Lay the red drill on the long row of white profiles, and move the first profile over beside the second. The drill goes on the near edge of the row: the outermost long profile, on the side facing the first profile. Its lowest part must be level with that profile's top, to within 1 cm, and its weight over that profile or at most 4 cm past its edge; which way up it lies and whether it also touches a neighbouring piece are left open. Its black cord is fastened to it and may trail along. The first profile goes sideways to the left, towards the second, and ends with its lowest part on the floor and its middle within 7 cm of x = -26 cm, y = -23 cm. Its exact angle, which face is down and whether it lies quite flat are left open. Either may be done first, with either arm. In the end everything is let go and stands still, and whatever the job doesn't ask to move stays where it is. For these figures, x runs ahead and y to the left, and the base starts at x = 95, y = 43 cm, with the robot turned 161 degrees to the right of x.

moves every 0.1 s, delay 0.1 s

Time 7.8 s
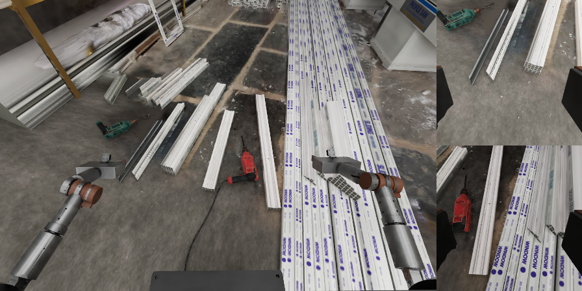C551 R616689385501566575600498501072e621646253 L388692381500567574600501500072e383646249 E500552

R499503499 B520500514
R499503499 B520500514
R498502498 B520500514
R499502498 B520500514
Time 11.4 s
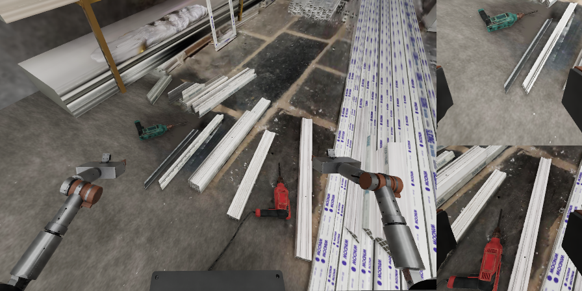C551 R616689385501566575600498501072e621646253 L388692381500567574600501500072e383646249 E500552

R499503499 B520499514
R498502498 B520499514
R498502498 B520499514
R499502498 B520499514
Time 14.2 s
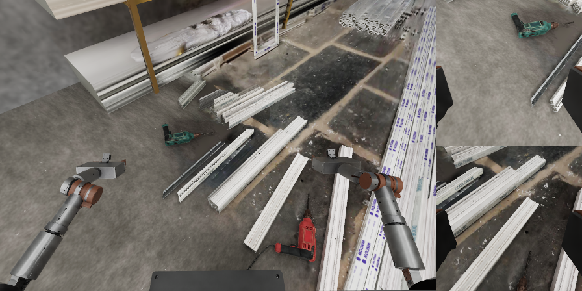C551 R616689385501566575600498501072e621646253 L388692381500567574600501500072e383646249 E500552

B520499514
B520499514
B520499514
B520499513
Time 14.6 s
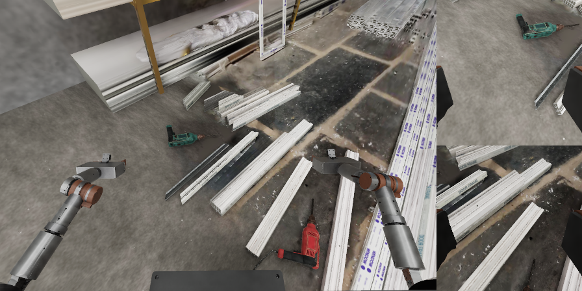C551 R616689385501566575600498501072e621646253 L388692381500567574600501500072e383646249 E500552

B520499513
B520499514
B520499514
B515499510
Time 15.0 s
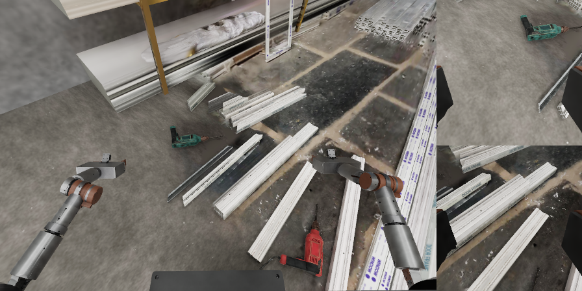C551 R616689385501566575600498501072e621646253 L388692381500567574600501500072e383646249 E500552

B511499506
B506500504
hold
hold
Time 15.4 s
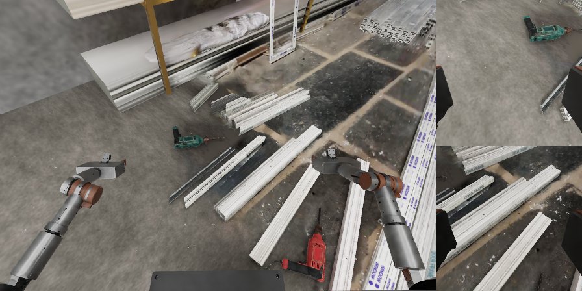C551 R616689385501566575600498501072e621646253 L388692381500567574600501500072e383646249 E498553

hold
E299519
E299519
E341509
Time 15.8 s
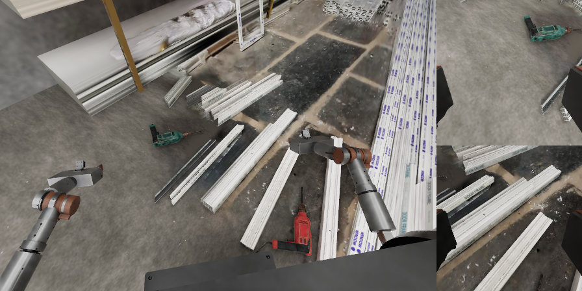C555 R549688418472566569592498539072e604645298 L340691327471567568592501538072e386645203 E484555

E411501
E474501
hold
hold
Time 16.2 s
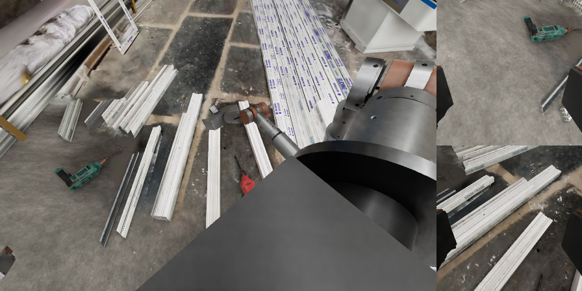C555 R491688424452566558576498565072e580645326 L319691273452567556576501564072e401645169 E460556

R500507500e500507500 L500507500e500507500
R500514500e500514500 L500514500e500514500
R500518500e500518500 L500518500e500518500
R500518500e500518500 L500518500e500518500
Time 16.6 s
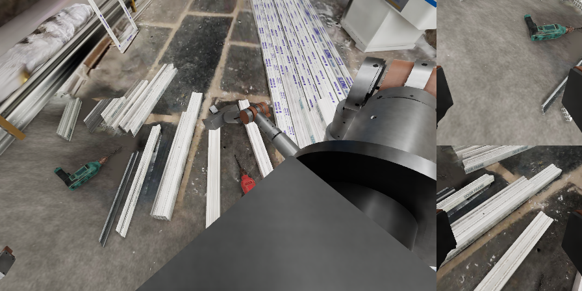C555 R491688424452566558576498565072e580645326 L319691273452567556576501564072e401645169 E460556

R500518500e500518500 L500518500e500518500
R500518500e500518500 L500518500e500518500
R500518500e500518500 L500518500e500518500
R500518500e500518500 L500518500e500518500
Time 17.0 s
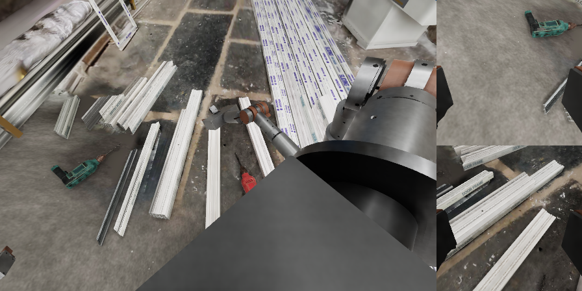C555 R491688424452566558576498565072e580645326 L319691273452567556576501564072e401645169 E460556

R500518500e500518500 L500518500e500518500
R500518500e500518500 L500518500e500518500
R500518500e500518500 L500518500e500518500
R500518500e500518500 L500518500e500518500
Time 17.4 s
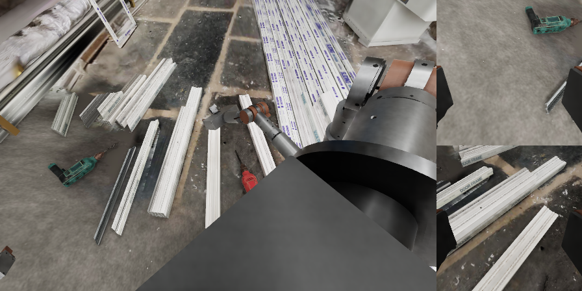C555 R491688424452566558576498565072e580645326 L319691273452567556576501564072e401645169 E460556

R500518500e500518500 L500518500e500518500
R500518500e500518500 L500518500e500518500
R500518500e500518500 L500518500e500518500
R500518500e500518500 L500518500e500518500
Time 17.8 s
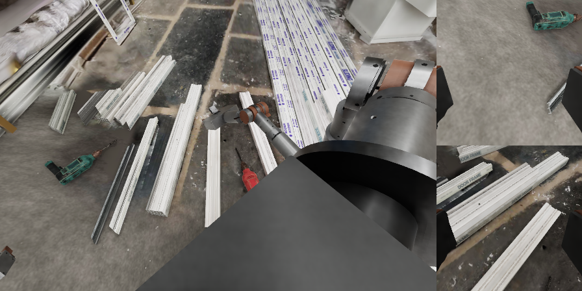C555 R491688424452566558576498565072e580645326 L319691273452567556576501564072e401645169 E460556

R500518500e500518500 L500518500e500518500
R500518500e500518500 L500518500e500518500
R500518500e500518500 L500518500e500518500
R500518500e500518500 L500518500e500518500
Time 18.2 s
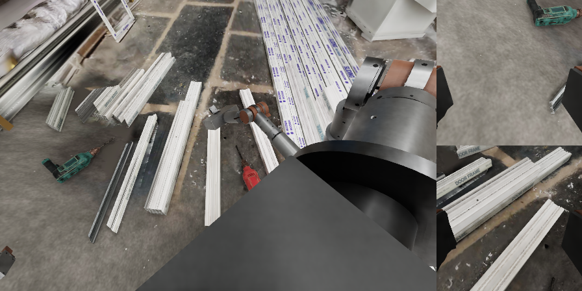C555 R491688424452566558576498565072e580645326 L319691273452567556576501564072e401645169 E460556

R499518500e500518500 L500518500e500518500
R500512500e500512500 L500512500e500512500
R500506500e500506499 L500506500e500506500
R500503500e500504500 L500503500e500504500
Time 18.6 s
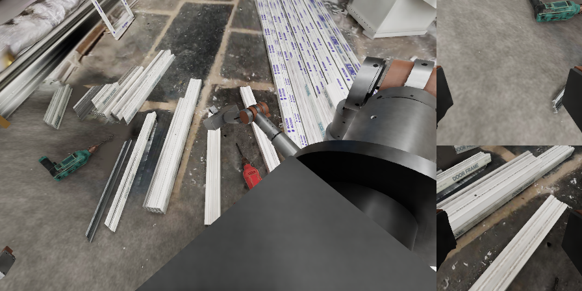C555 R491689424452566558576498565072e580645326 L320691273452567556576501564072e401645169 E460556

R500503500e500505500 L500503500e500505500
R500503500e500506500 L500503500e500506500
R500503500e500504500 L500503500e500504500
R500503500e501503500 L500503500e500503500
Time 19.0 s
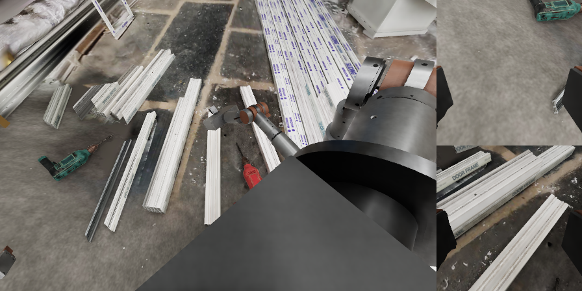C555 R491689424452567558576498565072e580645326 L319691273452567556577501564072e401645169 E460556

R500503500e500504500 L500503500e500504500
R500503500e500505500 L500503500e500505500
R500502500e500506500 L500503500e499506500
R500503500e500505500 L500503500e500505500
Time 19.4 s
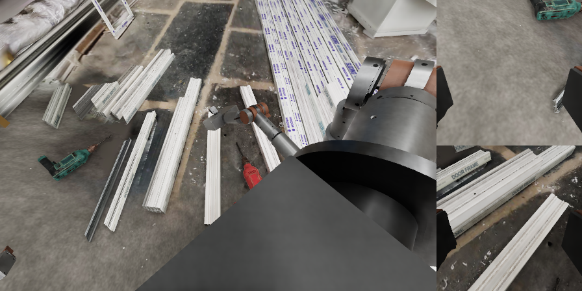C555 R491689423452567557576498565072e580644326 L320691273452567556577501564072e401644169 E460556

R500503499e501503500 L500502500e500503500
R500503500e501504500 L500503500e499504500
R500503500e500505500 L500503500e499505500
R500503500e500506500 L500503500e500506500
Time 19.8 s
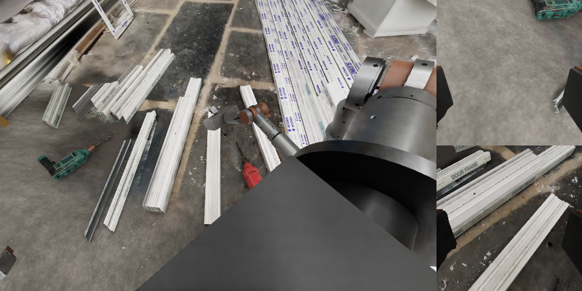C555 R491689423452567557576498565072e580645326 L320691273452567556577501564072e401644169 E460556

R500503500e500505500 L499503500e500505500
R500503500e500504500 L500503500e500504500
R500503500e500505501 L500503500e500505500
R500502500e501505501 L500502500e500505500
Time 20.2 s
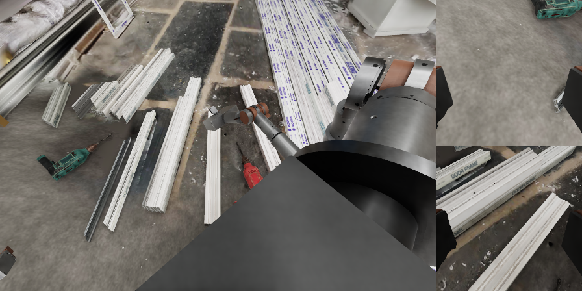C555 R491689423452567557576498565072e580645326 L320691273452567556577501564072e401644169 E460556

Re500503500 Le500503500
Re500501500 Le500501500
Re500501500 Le500501500
Re500501500 Le500501500
Re500501500 Le500501500
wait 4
R511507481498492494500
R522513463497485488500
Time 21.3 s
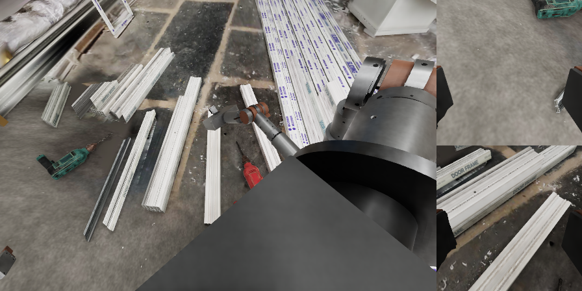C555 R491689420452569554573497568072e584644326 L319691273452567556577501564072e401645169 E460556

R531517453496481485500
R533518448495479484500
R535519448496478484500
R534519448496478484500
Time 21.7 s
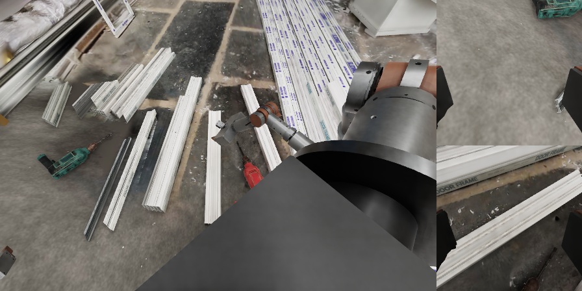C555 R505697399455582536547488587072e600640330 L319691273452567556577501564072e401645169 E460556

R534519447495479483500
R533518447495479483500
R533518448495478484500
R533519448495478484500
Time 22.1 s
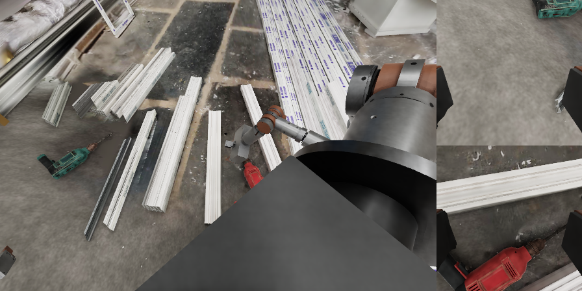C555 R518705376469594517514487598072e612634334 L319691273452567556577501564072e401645169 E460556

R533523449496479484500
R531527451496479484500
R527536457495479484500
R522543463495479484500
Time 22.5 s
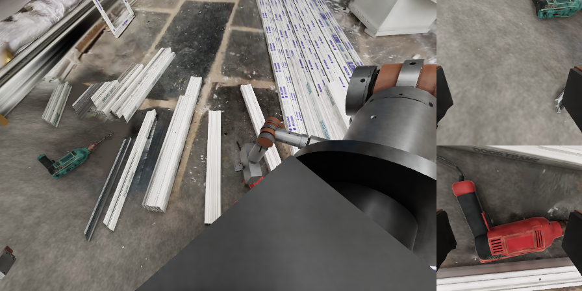C555 R533717356490599504479494598072e614632335 L319691273452567556577501564072e401645169 E460556

R513541476497487490500
R504537488499496497500
R502521495
R501506498
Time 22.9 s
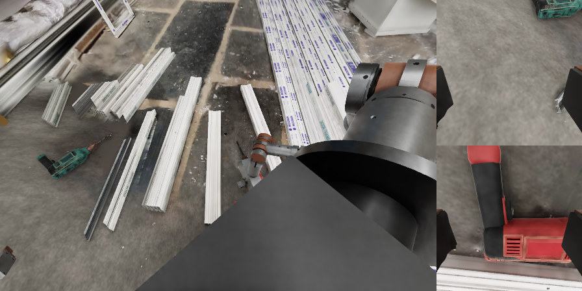C555 R537731349500600501467499595072e610635334 L319691273452567556577501564072e401645169 E460556

hold
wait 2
R504509496
R508518492
R509523490
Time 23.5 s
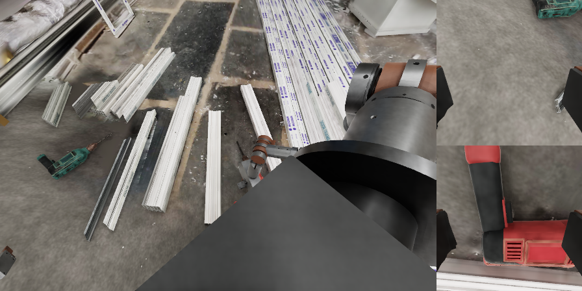C555 R537735349499600502467498594072e609635333 L319691273452567556577501564072e401645169 E460556

R509526489
R507528492
R505529495
R502529497
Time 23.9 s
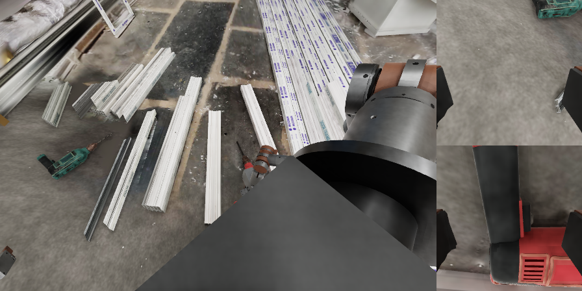C555 R541746346499600501467499594072e607637329 L319691273452567556577501564072e401645169 E460556

R500529499
R499527499
R499524499
R499519499
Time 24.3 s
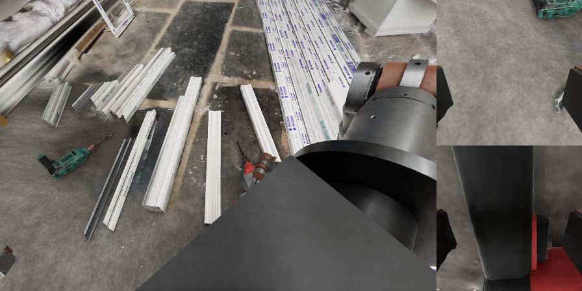C555 R541758345499600501467499595072e602639327 L319691273452567556577501564072e401645169 E460556

R499514500
R499507500
hold
R500500500500501500460
